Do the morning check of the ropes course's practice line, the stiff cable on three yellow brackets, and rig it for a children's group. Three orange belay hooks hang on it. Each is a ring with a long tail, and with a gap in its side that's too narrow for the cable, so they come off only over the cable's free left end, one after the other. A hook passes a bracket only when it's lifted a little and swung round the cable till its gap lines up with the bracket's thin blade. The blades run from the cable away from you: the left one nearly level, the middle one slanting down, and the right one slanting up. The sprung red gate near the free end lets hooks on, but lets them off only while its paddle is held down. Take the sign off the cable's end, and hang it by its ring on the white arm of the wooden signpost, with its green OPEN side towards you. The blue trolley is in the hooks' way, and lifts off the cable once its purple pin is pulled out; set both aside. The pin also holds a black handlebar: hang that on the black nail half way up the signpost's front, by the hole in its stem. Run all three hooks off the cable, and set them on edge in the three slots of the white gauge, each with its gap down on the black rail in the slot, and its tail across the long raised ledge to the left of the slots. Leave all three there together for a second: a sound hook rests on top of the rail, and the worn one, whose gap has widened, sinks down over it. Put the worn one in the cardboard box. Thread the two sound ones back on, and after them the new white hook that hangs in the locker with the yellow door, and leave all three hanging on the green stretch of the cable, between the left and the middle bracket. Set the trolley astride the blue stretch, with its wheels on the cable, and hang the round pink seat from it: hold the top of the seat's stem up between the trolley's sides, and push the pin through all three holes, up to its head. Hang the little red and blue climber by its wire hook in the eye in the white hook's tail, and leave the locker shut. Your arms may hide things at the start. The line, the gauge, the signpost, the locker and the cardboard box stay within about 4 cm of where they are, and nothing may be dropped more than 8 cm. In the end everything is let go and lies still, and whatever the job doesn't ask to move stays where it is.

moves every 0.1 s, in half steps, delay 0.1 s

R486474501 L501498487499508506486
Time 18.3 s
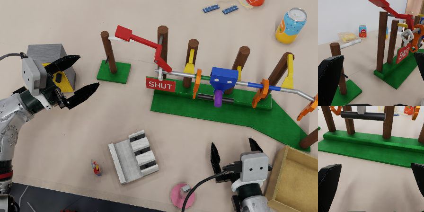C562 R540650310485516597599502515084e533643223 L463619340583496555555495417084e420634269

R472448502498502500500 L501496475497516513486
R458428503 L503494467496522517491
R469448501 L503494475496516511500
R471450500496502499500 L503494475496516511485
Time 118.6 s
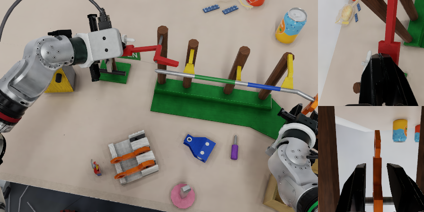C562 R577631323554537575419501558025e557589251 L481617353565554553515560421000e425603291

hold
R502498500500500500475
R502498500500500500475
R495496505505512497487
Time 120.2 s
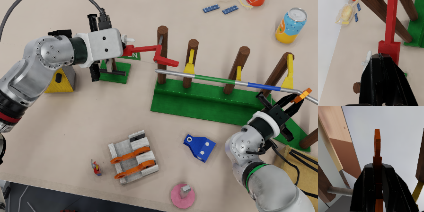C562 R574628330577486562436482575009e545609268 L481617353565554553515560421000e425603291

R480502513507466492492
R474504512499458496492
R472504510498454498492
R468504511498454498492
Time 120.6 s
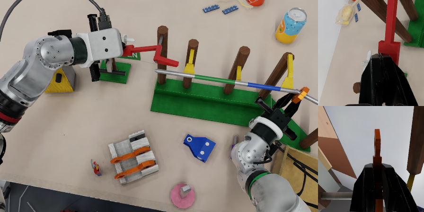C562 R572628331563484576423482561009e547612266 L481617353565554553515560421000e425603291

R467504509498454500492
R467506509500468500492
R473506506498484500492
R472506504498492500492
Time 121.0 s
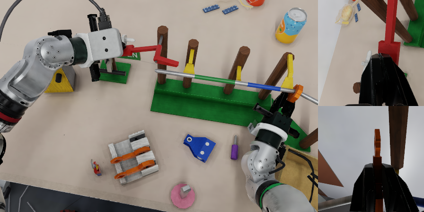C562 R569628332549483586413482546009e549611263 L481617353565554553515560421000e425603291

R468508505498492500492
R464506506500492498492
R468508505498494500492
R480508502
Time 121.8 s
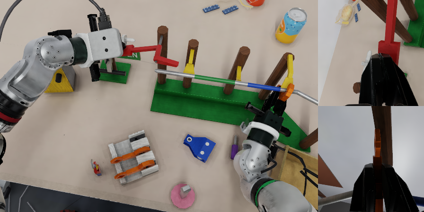C562 R564627333548484586412481545009e549611264 L481617353565554553515560421000e425603291

R490508502
R492508502
R494508501
R494506501
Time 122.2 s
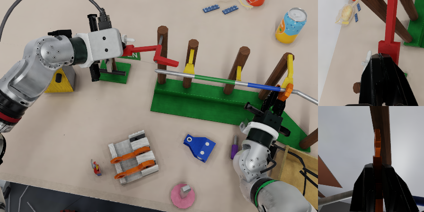C562 R564628333547483587412482544009e549611264 L481617353565554553515560421000e425603291

R494506501
R496506501e503508493
R498506500e503508493
R498504500
hold
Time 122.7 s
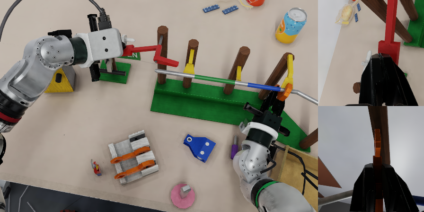C562 R563628333546483587412482543009e549611263 L481617353565554553515560421000e425603291

hold
hold
hold
R486500503
R473498508
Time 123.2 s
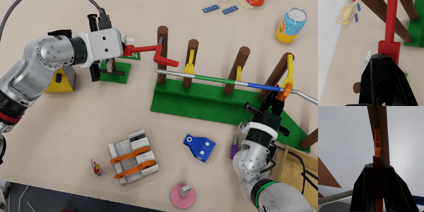C562 R563628333547483587412482544009e549611264 L481617353565554553515560421000e425603291

R467500507488496501492
R466502503478492501492
R474508495464490502492
R485502489464492504492
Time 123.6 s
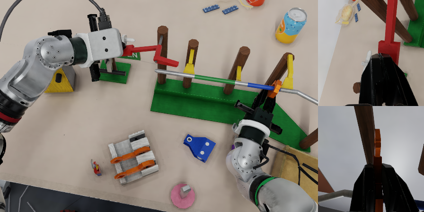C562 R557629334543495590410488542009e550605264 L481617353565554553515560421000e425603291

R493502485460494505492
R493502487460494507492
R493502485461494509492
R493500485461494509492
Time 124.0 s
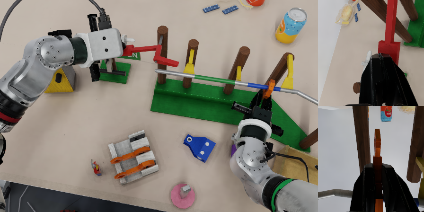C562 R555630332537523590408499538009e553594260 L481617353565554553515560421000e425603291

R491500486461494511492
R491500488461494511492
R493498487461496511492
R493496487459496511492
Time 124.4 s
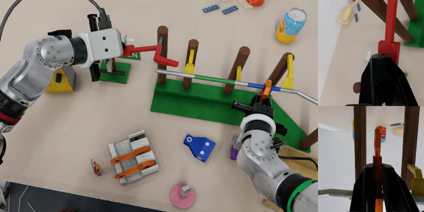C562 R553630330532543584406504533009e554586256 L481617353565554553515560421000e425603291

R491494488460494513492
R493496487460494513492
R493494487462496514492
R493492487460496515492
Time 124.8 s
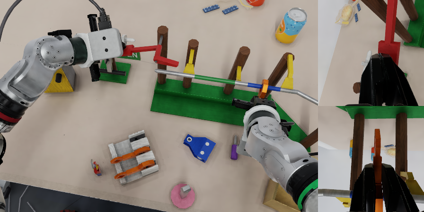C562 R551630327524567570404507527009e551580256 L481617353565554553515560421000e425603291

R491490488460496515492
R489490488461496517492e480488523
R490488490461496517492e476492530
R488486490461496519492
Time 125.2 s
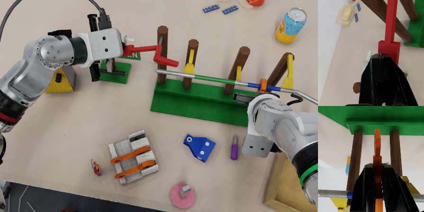C562 R550630326518582554403507522009e547577260 L481617353565554553515560421000e425603291

R486484491463496518492
R488480490465498520492
R483482496479502515492
R485482499492504508492
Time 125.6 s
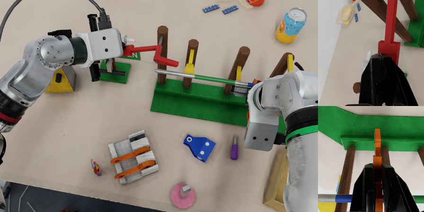C562 R546629324509594534401503516009e541577267 L481617353565554553515560421000e425603291

R482484504503506505492
R477486505
R477486507
R473488508503500505492
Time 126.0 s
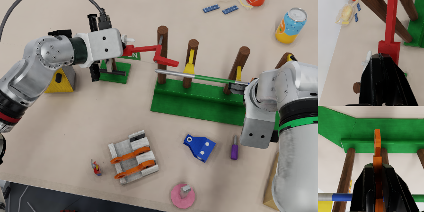C562 R545628325510594533402504519009e539577269 L481617353565554553515560421000e425603291

R475488508
R471488506503498505492
R473488506503500505492
R469488509504500507492
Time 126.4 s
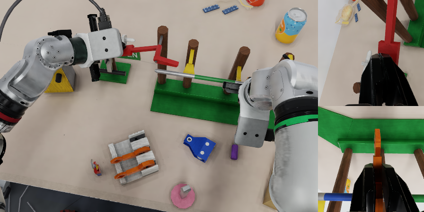C562 R543628325512594533402506520009e539577269 L481617353565554553515560421000e425603291

R465488510504498509492
R465486510504496509492
R467486509505496511492
R467488509505494511492
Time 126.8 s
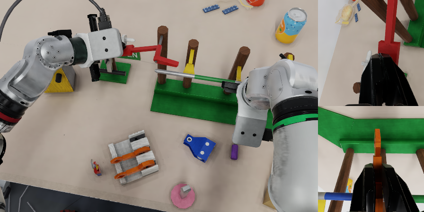C562 R543628325514594532403507521009e538577269 L481617353565554553515560421000e425603291

R467488509506494511492
R467488509506494511492
R467488509505494511492
R467486507505494511492
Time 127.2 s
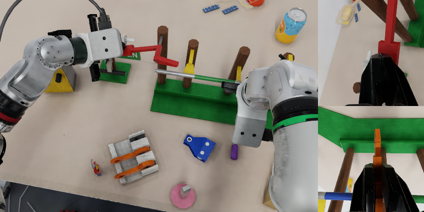C562 R543628325514594532403508521009e538577269 L481617353565554553515560421000e425603291

R467486507505494511492
R465488508505494513492
R467486507505494513492
R467486507505494513492
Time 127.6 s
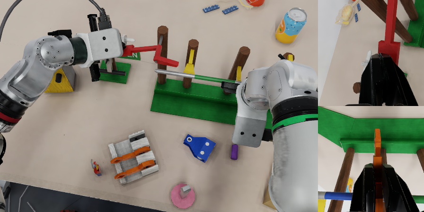C562 R543628325514594532403507521009e538577269 L481617353565554553515560421000e425603291

R467488507505494513492
R467488509505496513492
R467486509505494513492
R477488507505494513492
R489490506505494511492
R501490506506494509492
R510492506506496509492
R513490503508498507492
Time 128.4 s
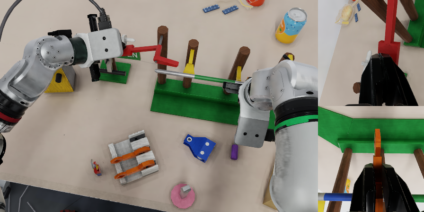C562 R543629325509594533402503517009e539577269 L481617353565554553515560421000e425603291

R516486500507502503492
R506484501
R500484502
R495484503
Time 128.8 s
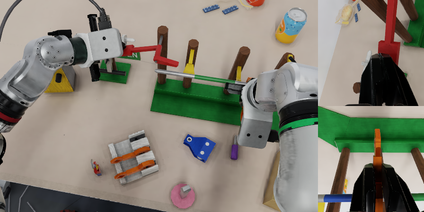C562 R543628325508593535401503517009e540577268 L481617353565554553515560421000e425603291

R488486503
R482486504
R480486504
R475486506503500505492
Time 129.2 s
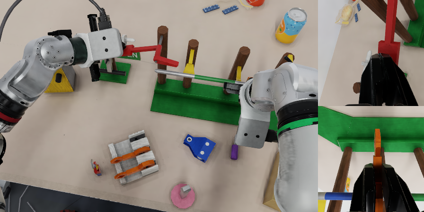C562 R543628325511593535402504519009e540577268 L481617353565554553515560421000e425603291

R473486506504498507492
R469486507504498507492
R465486508504498507492
R465486508504496509492
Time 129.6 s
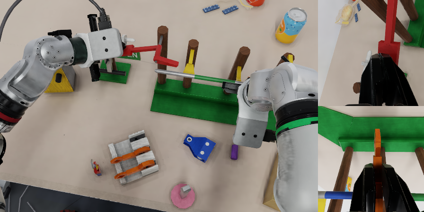C562 R543628325514593534402507521009e539576268 L481617353565554553515560421000e425603291

R465486508505494511492
R465486508505494511492
R465486508505494511492
R465486508505494513492
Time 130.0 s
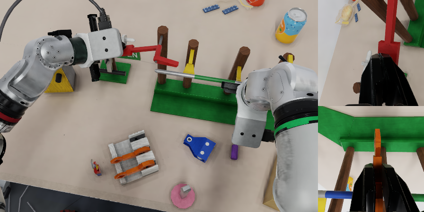C562 R543628325515593534403507522009e539576268 L481617353565554553515560421000e425603291

R465486508505494513492
R465486508505494513492
R465486508505494513492
R465486508505494513492
R465486508505494513492
R465486508505494513492
R465486508505494513492
R465486508505494513492
R477488507505494513492
R489490506505494513492
R499492506505494511492
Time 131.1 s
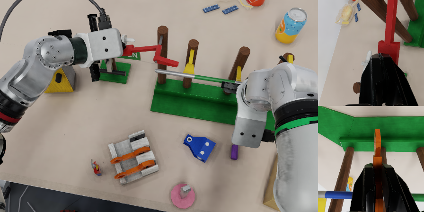C562 R543628325511593534402505520009e539577268 L481617353565554553515560421000e425603291

R509494504504496507492
R515492503503498505492
R519488502
R509486502
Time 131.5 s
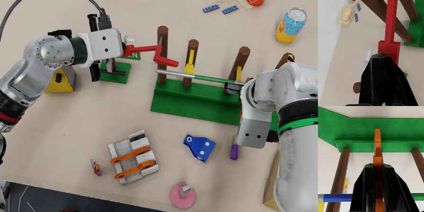C562 R543628325506594534401500516009e540577268 L481617353565554553515560421000e425603291

R500484502
R495486503
R487486505
R483486506
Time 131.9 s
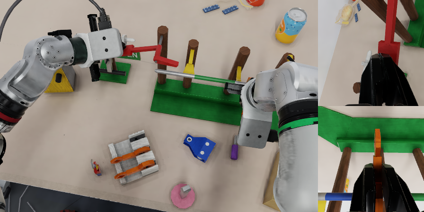C562 R544628325510594534402504518009e540577268 L481617353565554553515560421000e425603291

R479486507505500505492
R475486508505500505492
R471486508503500505492
R467486509504498507492
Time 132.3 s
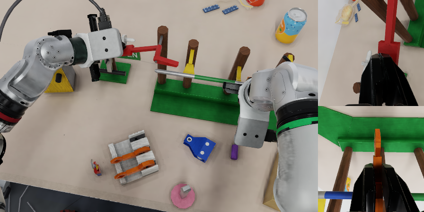C562 R543628325513593534402506520009e539577268 L481617353565554553515560421000e425603291

R463486510504498509492
R463486510505496511492
R465486510506496511492
R465486510506494511492
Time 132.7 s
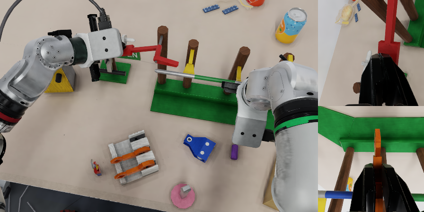C562 R543628325514593533403507521009e539576268 L481617353565554553515560421000e425603291

R465486510505494513492
R465486510505494513492
R465486510505494513492
R465486510505494513492
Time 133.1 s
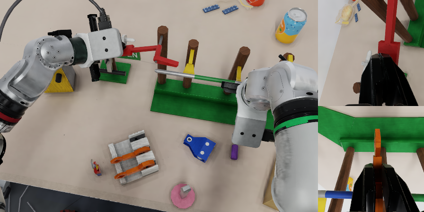C562 R543628325514593533403507522009e539576268 L481617353565554553515560421000e425603291

R465486510505494513492
R465486510505494513492
R465486510507494513492
R465486510507494513492
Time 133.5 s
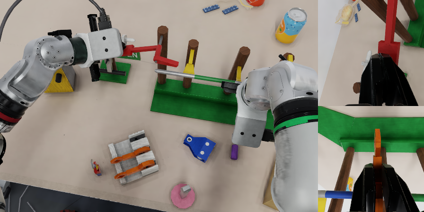C562 R543628325514593533403507522009e539576268 L481617353565554553515560421000e425603291

R465486510507494513492
R465486510505494511492
R465486510505494511492
R475488508505494513492
